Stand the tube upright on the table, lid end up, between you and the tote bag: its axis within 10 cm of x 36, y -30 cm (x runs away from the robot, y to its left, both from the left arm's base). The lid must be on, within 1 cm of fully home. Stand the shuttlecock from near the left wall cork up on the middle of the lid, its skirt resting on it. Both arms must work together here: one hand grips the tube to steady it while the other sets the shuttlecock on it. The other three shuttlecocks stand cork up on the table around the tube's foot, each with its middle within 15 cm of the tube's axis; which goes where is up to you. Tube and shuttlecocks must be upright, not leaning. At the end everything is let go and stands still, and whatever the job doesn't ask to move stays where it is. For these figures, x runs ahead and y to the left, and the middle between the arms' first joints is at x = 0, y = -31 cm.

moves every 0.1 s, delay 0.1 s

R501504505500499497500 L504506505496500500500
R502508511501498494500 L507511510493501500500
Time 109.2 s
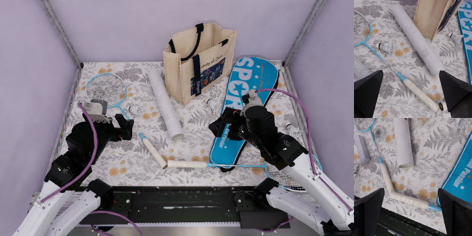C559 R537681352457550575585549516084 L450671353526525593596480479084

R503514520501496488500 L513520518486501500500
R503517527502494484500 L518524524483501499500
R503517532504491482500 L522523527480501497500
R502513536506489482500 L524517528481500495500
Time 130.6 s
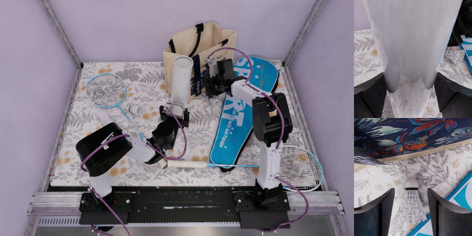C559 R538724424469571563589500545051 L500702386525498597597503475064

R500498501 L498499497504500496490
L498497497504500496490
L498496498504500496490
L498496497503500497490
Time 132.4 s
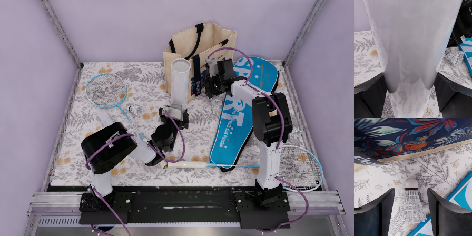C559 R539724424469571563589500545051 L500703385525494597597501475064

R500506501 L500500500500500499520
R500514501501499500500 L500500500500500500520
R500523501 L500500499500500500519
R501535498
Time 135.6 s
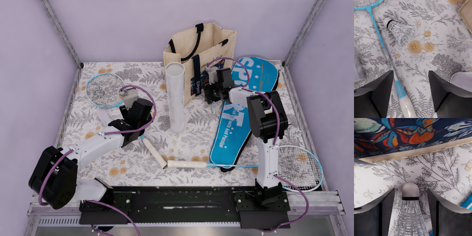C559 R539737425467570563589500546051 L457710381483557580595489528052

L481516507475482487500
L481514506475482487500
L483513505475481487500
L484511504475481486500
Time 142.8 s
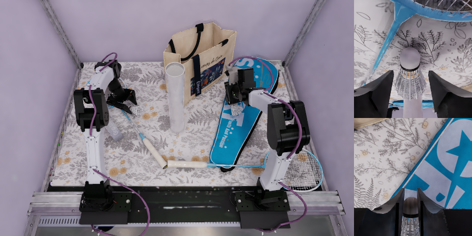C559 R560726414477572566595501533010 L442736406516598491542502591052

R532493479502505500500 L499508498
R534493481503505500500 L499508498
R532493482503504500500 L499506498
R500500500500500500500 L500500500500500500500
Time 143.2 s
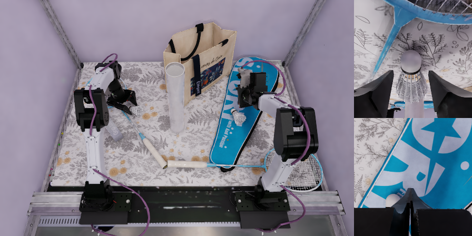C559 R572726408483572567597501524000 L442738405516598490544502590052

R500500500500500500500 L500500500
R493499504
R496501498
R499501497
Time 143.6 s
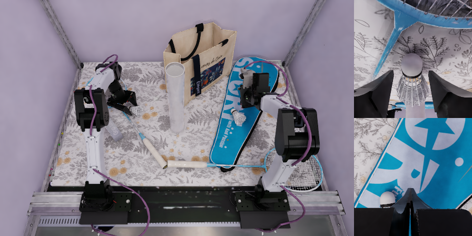C559 R573725408484572567597501523000 L442739405516598490544502590052

R499501497 L500498501
R499501497 L500498500
R499491497499500500500 L495498503500499500491
R498481496498500500500 L489498506501498500491
R496477494492499498500 L487499508501498500493
R494472494488499497500 L486499509
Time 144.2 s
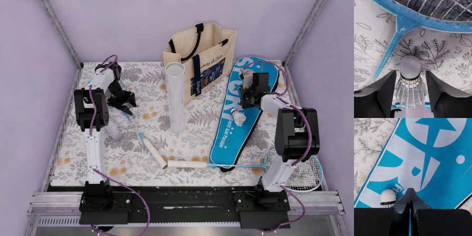C559 R573725407484574565597501523000 L441739405516598490543502590044

R492477491482498496500 L491496509
R490490483476497494500 L496494507
R491508475469497493514 L499493505
R492518468465497492507 L500493504
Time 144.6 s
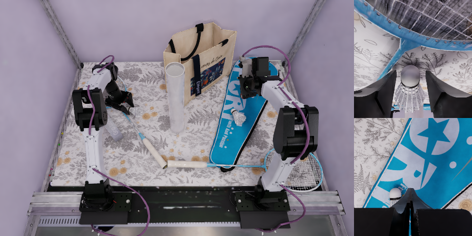C559 R571714410485580558597501524000 L438740406516598490542502591043

R493518466464496491519 L500493503
R494513467466495490510 L500493503
R494510467467495489528 L500493503
R495509467469494489518 L500493503
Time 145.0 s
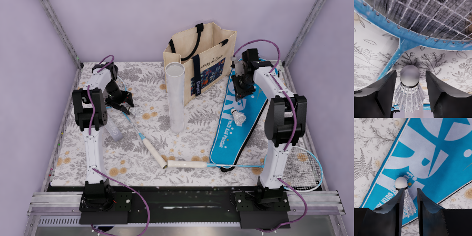C559 R568718407489594533597502526022 L438740406516598491542502591043

R498508468474495491513 L500493503
R499507469476495492510 L500494503
R500504470476495491509 L500494503
R500501477482496493507 L500495501
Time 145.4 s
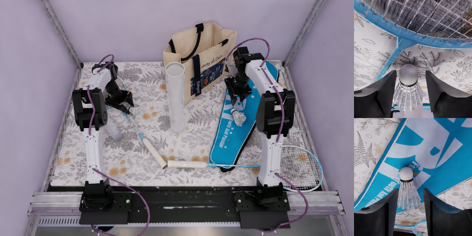C559 R566720403495599513596501529042 L438740407516598491542501591043

R499502478482495493500 L500496501
R499502474482495493500 L500496501
R500500479484496494500 L500496501
R500501480485496494500 L500496501
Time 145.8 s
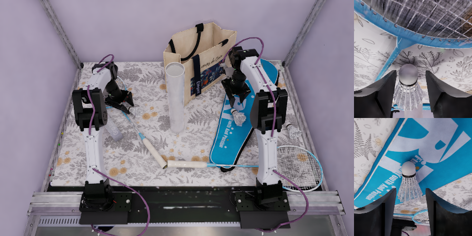C559 R565721402500600501595500531046 L438740407516598491542501591043

R501501480487496495500 L500496501
R502499483490497496500 L500496501
R502499484492497497500 L500496500
R502498487494497498500 L500497499
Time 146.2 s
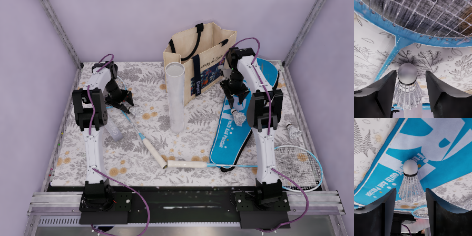C559 R565721400502600495595500532046 L438739407516598492542501591043

R501498489495497498500
R501499489495497498500
R501499489495498498500
R501499489495498498500
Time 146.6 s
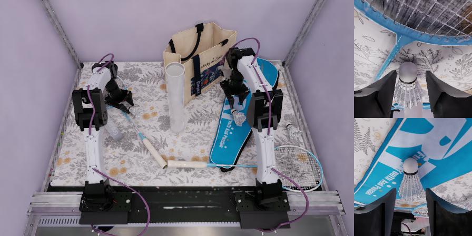C559 R565721400502600494595500533046 L438739407516598491542501591043

R501499489495498498500
R501499489495498498500
R501499489495498498500
R501499490495498498500
R501499493496498499500
R501500495498498499500
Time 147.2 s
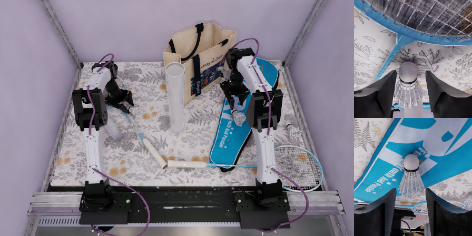C559 R565721398503600491594500533046 L438739407516598491542501591043

hold
hold
hold
hold
R500509499 L499499499500500500460
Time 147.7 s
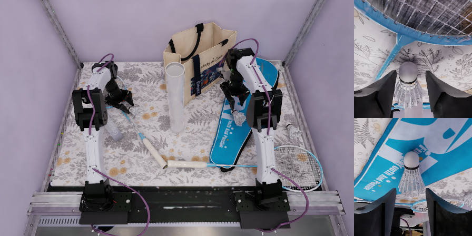C559 R565721397504599490594500534046 L438739407516598491542501591043

R500516499499500500500 L499499498500500500460
R500524500 L499499498500500500469
R500526505502501500500 L499500498500500500474
R499527507503502500500 L499500498500500500474
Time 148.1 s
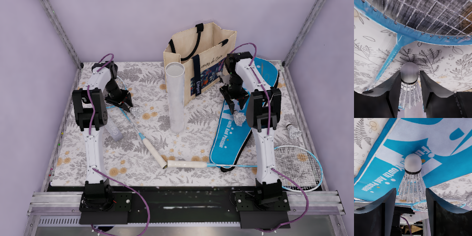C559 R566726395505599485594500535046 L438739407516598491543501590027

R499525508504502500500 L499500498500500500474
R499521509504502501500 L499492498
R499518507504502501500 L499485498
R499511507504502501500 L500474498502501499490
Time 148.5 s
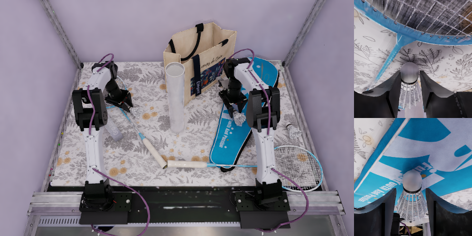C559 R566733395505599486594500535046 L438739407516598491543502590027

R499507506503502500500 L502463500504502499490
R499502506503502500500 L506459502510505497490
R499501505 L509454502515508495490
R499500504 L513455502520511493490
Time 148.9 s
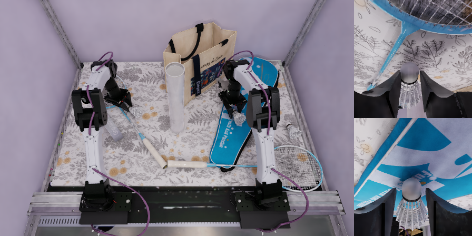C559 R566735395505599487594500535046 L438735406517598491545501589027

R499500504 L516462502523513492490
R499500503 L518472504525515492490
R499500503 L521479507526517492490
R499500503 L522482509528518492490
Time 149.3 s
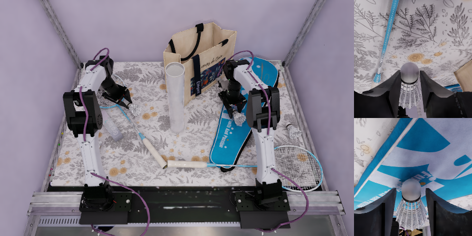C559 R566735396505599487594500535046 L441725403522598504554485583027

R499500503 L523481511530519492490
R499500503 L522480511531519492490
R499500503 L522478512532519492490
R499500503 L522478513532519493490
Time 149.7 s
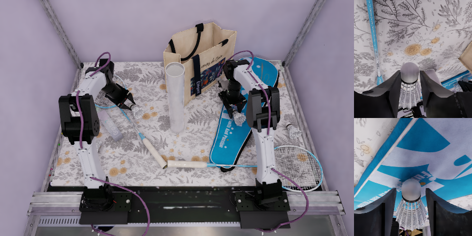C559 R566735396505599487594500535046 L445723401529594518564467569027

R499500503 L523479512532519493490
R499500503 L523480512533519494490
R499500502 L523480512533520494490
L523479512534520495490
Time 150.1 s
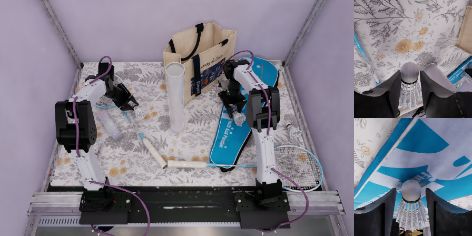C559 R566735396505599488594499534046 L450721400538587532572451549027

L523478513534520495490
L523478511535520495490
L523477511535520496490
L523477510535520496490
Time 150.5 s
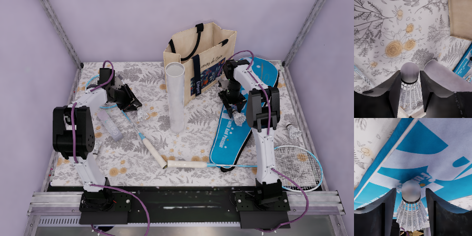C559 R565735396505599489594499534046 L454720399546577543576440525027

L523476510536519497490
L523475510536519497490
L523475509536519497490
L523474509537519497490
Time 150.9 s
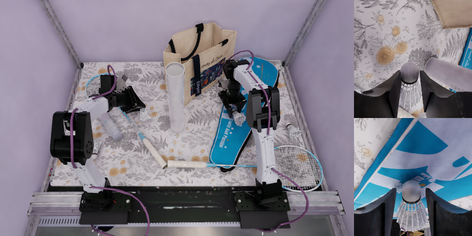C559 R565735396505599489594499533046 L459720398554566552577437499027

L523474508537519498490
L523474506538519498490
L523472506538519499490
L522472505539519499490
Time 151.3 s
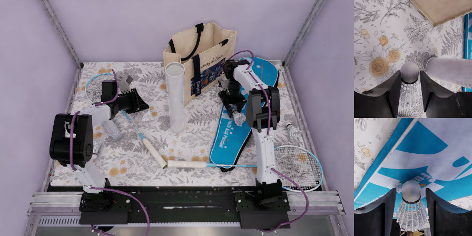C559 R565735396505599489594499533046 L463720398563553557575440474027

L522472504539518499490
L522473503539518499490
L522474502539518500490
L522477501539517500490
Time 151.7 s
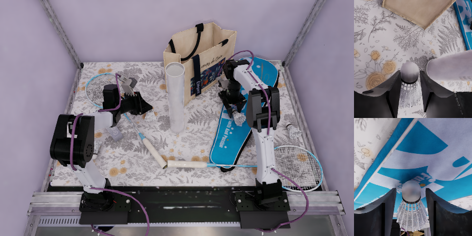C559 R565735396505599489594499533046 L467718398570539559570450449027

L521483499537517501490
L520490497535516501490
L519493496533515501490
L517493496531513501490
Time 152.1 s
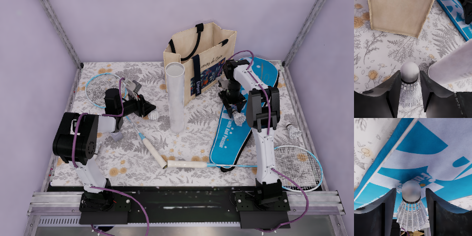C559 R565735396505599489594499533046 L472716398578524558563468429027

L516493496530512500490
L514496496527511500490
L512500495524509500490
L510499495519507500490
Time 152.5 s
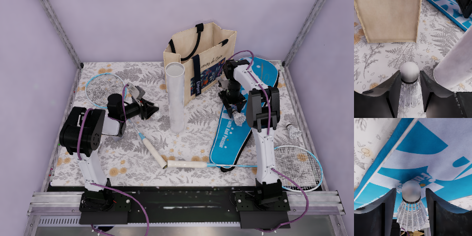C559 R565735396505599489594499533046 L475719398582515555557484419027

L508499494515506499490
L507498495512505499490
L505500495510504499490
L504503494507503499490
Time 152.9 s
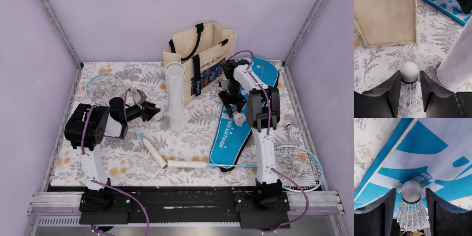C559 R565735396505599489594499533046 L476721398584510553554492416027

L504501494507503499490
L504502493506503499490
L504503493506503499490
L504502493505503499490
